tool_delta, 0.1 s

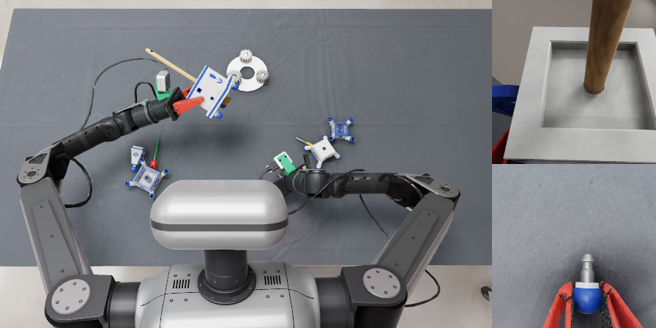R 130 1128 312, -26 91 33, 84 4 55, 17. L -99 874 467, 92 -37 16, -12 -63 -77, 70. Camera 1142, 1 95 31, 100 -1 0

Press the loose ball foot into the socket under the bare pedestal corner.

R505502486499499501483 L500500500500500500458
